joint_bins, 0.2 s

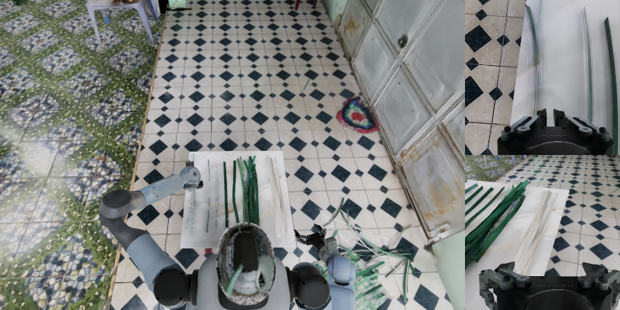R joints -113 76 71 135 19 -33 -38, 293 -333 126, 77 21 -60, 25 -97 -2, 103. L joints 149 47 -95 -90 -146 25 -51, 551 211 45, 26 1 -96, 7 -100 1, 12. Camera -99 38 1385, 54 -2 -84, -3 -100 1

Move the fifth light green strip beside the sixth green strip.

128 128 128 128 128 128 128 255 128 127 128 129 130 129 130 27
